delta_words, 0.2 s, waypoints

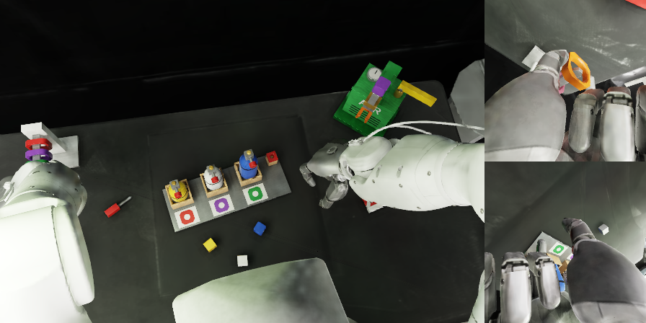R 168 928 253, 5 96 -28, 32 -28 -91, 40, tips -55 -70 201, -52 -119 200, -27 -76 100, -7 -79 93, 14 -82 85. L -427 904 223, 0 100 0, -99 0 -16, 43, tips -49 70 197, -49 124 198, -26 77 98, -6 78 94, 16 80 88. Camera 1028, 0 94 33, 100 0 0

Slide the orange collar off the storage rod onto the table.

R right 1 tipaway 0 open 2t500500500i500501500l500500500 L right 3 near 15 cw 1 close 43m500500500
